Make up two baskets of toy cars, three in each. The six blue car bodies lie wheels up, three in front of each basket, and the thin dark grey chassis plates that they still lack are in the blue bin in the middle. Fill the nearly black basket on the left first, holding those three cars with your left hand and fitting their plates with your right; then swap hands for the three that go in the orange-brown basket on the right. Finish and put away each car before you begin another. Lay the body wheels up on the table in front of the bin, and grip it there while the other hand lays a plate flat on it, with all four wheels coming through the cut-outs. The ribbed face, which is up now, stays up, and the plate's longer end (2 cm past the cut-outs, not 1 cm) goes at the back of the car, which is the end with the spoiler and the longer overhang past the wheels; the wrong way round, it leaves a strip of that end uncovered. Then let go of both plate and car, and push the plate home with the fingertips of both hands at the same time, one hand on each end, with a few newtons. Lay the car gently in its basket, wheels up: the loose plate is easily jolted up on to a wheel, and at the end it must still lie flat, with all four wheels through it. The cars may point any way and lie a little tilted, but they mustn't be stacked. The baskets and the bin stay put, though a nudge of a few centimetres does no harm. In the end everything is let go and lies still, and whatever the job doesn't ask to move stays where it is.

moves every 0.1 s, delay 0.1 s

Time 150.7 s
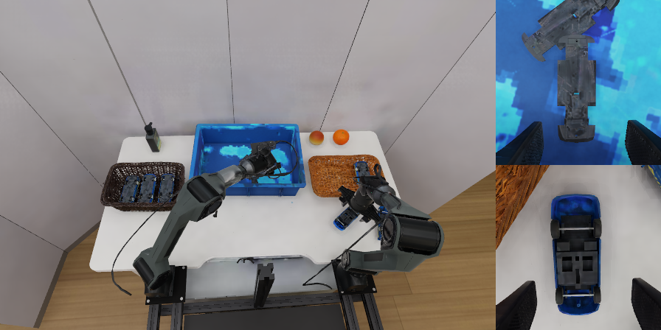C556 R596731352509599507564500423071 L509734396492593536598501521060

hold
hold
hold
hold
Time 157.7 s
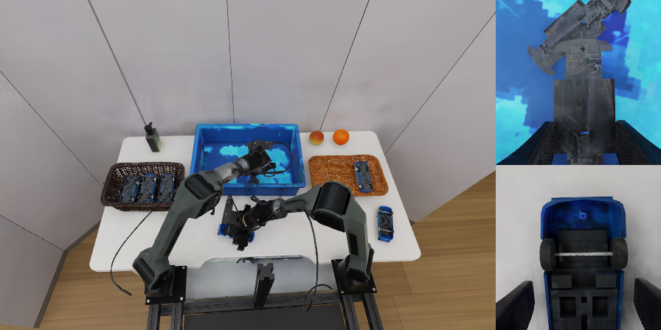C556 R490748339464593506515500599075 L504735399493593535599504511043

R500478501510503515506 L486444493502526498490
R509479498508501523500 L484453487501530499490
R518483494505500528500 L487460485502531497490
R522489490501496531500 L489466483503531496490
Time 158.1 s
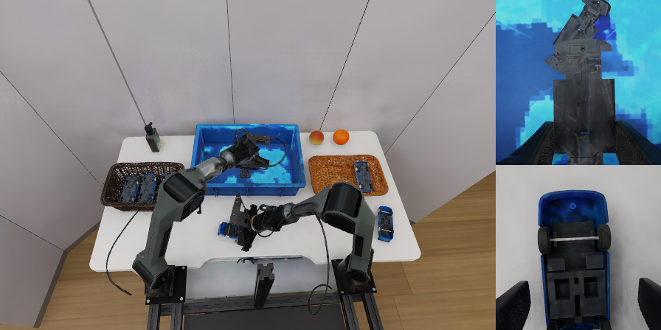C556 R493744339450586514518494598081 L498721396502595533599504484043

R522490492499495531500 L489470481503531496490
R516492495501496529500 L489474479504531496490
R512497495503498525500 L488477477504530496490
R506506496504498517500 L487481473504529496490
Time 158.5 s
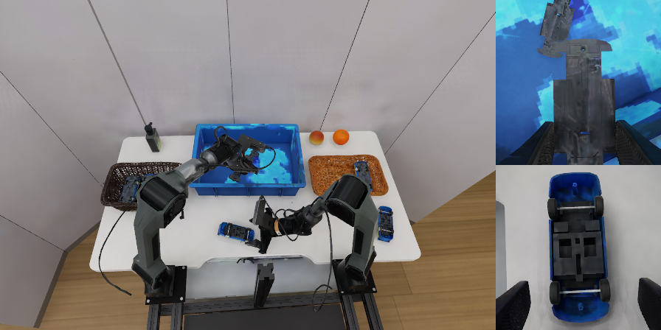C556 R502744337426566512517502599081 L492716388514595527587501451043

R502513499503499510500 L485484470504529496490
R500513501502500505500 L484488466504528496490
R500510501502500503500 L483492464505528496490
R500504502502500502490 L484498462505527496490
